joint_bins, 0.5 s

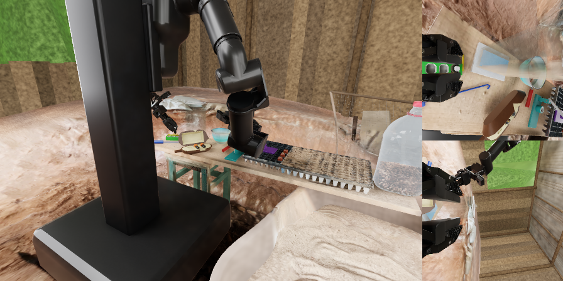R joints 25 -32 23 -74 -47 -58 58, 242 -164 228, 55 81 19, 83 -54 -10, 30. L joints -30 67 -77 -96 33 4 -19, 323 212 72, 24 -60 -77, -93 -38 0, 16. Camera -701 -649 447, 82 48 -32, 51 -86 0

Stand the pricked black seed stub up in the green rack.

128 128 128 127 128 128 127 93 130 111 126 152 123 120 127 0
